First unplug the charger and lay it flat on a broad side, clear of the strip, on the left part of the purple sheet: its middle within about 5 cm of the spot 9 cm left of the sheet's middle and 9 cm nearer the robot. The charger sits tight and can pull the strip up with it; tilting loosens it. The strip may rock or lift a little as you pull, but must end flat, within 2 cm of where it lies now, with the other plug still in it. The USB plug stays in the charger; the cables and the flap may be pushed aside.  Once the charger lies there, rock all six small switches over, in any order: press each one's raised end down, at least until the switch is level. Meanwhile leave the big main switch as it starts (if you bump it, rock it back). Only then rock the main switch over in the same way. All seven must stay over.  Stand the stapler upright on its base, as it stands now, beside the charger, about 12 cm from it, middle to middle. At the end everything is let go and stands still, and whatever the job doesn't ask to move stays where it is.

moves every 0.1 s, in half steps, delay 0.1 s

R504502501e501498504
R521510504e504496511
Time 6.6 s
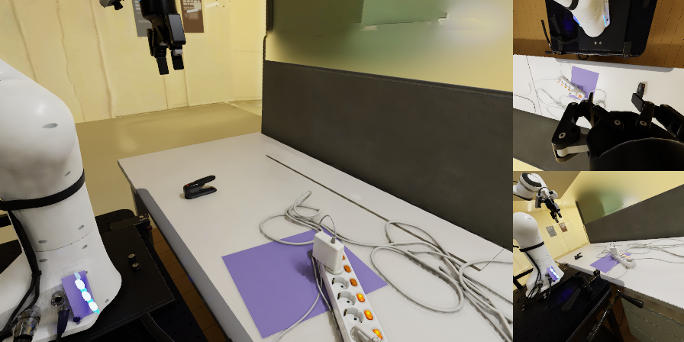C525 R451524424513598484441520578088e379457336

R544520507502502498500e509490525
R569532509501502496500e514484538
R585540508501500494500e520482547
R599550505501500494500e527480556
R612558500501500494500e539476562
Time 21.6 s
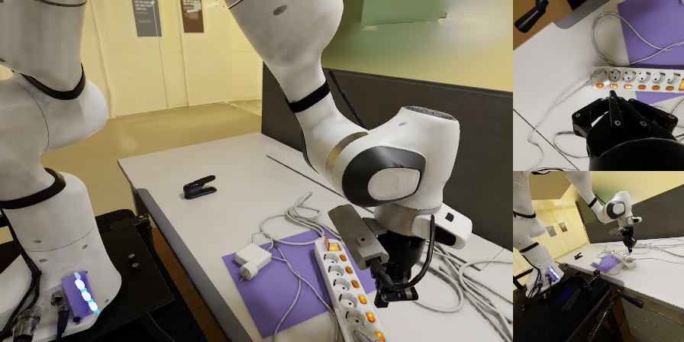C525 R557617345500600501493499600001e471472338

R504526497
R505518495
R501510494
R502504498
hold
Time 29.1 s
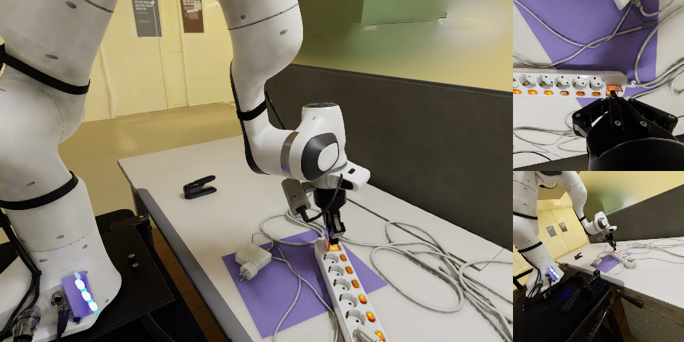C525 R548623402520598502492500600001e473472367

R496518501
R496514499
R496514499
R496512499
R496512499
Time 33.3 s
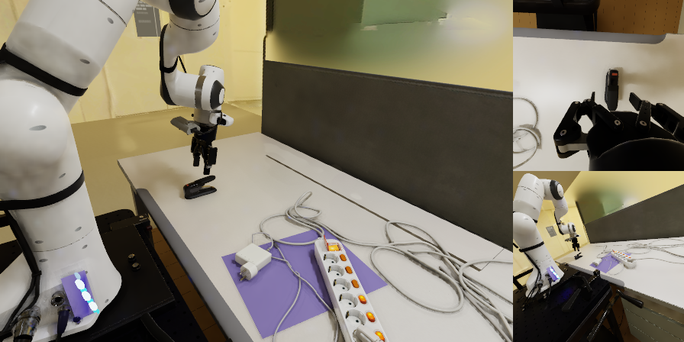C525 R448613488483598488442500581080e456477402

R504500499
hold
hold
hold
R497518505
R494534509500502500500
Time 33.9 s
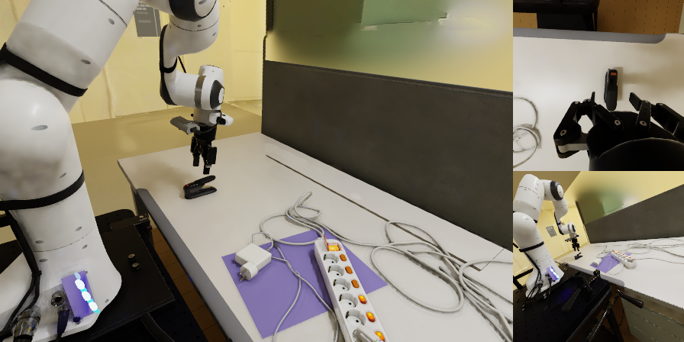C525 R448614488483598488442500581080e457479403

R492556512500504500489
R493562507500502500489
R492560502500502500485
R492556500502502500493
R494544499502500500491
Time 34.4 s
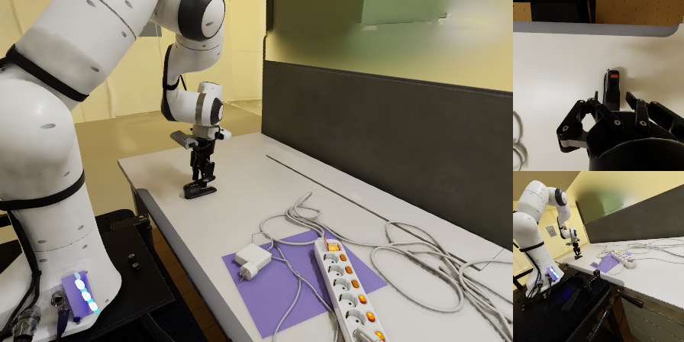C525 R446629489482598488444500583062e458486408

R496536499
R500520500500500498495
R500512502
R500504502500500500460
R500502502500500500460
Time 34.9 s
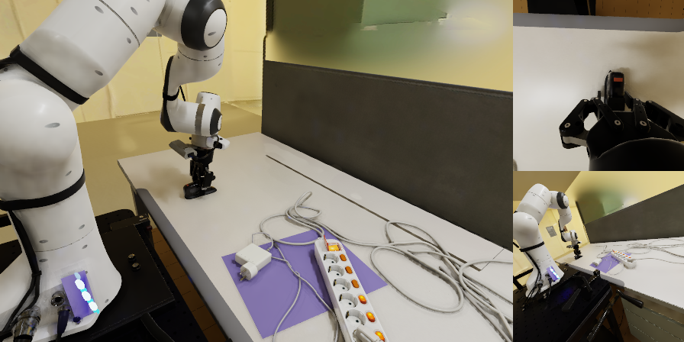C525 R445634488483598488443500582052e459489411

R502502502500502500460
R500500502500500500460
R500502500500500500467
R500504500500500500468
R500504500500500500468
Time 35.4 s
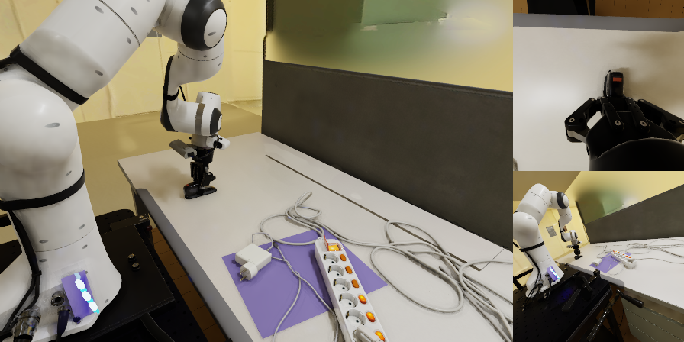C525 R445634488483598488443500582033e459488410

R500504500500500500468
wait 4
R500492500
R500480500
R506458489
R510442478500500500469
R508456480500500502469
R498484492500500502469
R494504501
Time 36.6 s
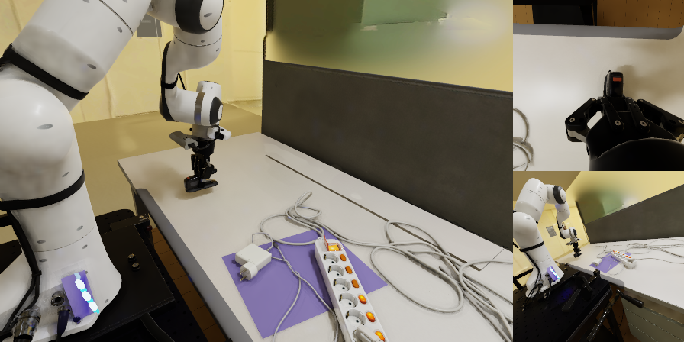C525 R447625485483598488443500582031e458482406

R499500504
R503494504
R502496502
hold
hold
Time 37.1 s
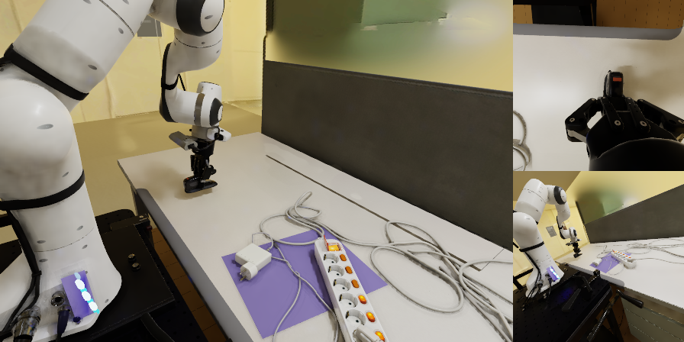C525 R446626486483598489443500582031e458481404

hold
R510490478
R520484455
R533478422
R538478407
R542486394
R544492393
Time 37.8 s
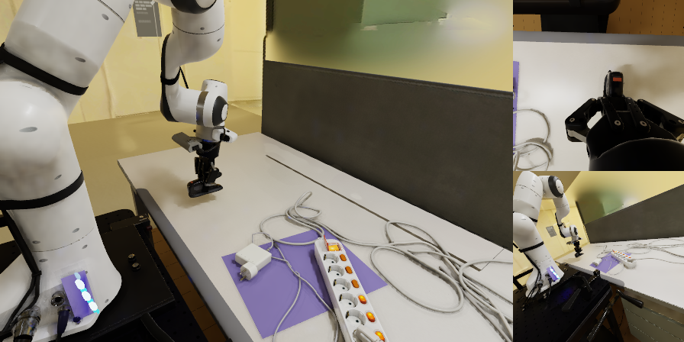C525 R456621466483598488443501582031e459473394

R544500393
R544504393
R546504393
R548504393
R547508397502498500490
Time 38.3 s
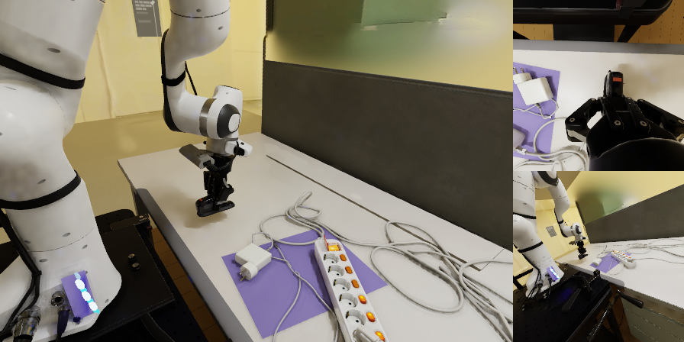C525 R468622437483598488444500583031e460466380

R543512400
R530530427
R523546451
R509552482
R507546493
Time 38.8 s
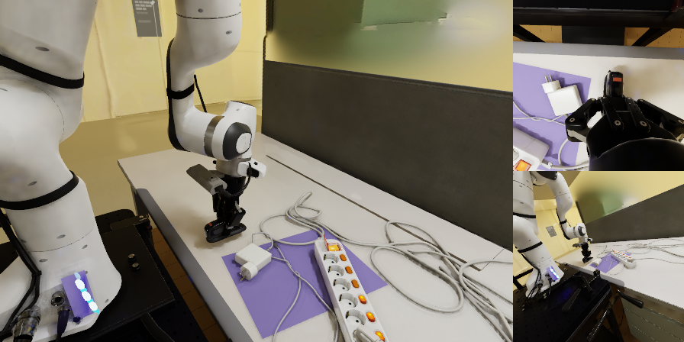C525 R475630419482598488443499582031e463466374

R506526501
R502516502
R500506502
R500506502
R500506502
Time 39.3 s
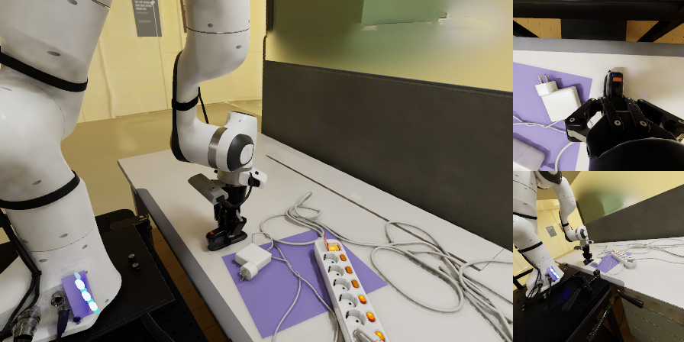C525 R476633419483598488443500582031e466469376

R500506502
R500506502
R500506502
R500506502
R500506502
R500506502
R500506502
R500506502
R500506502
R500506502
R500506502500498500532
R500506502500498500532
R500506502500500500532
R500504502502502500522
R500502502502500500513
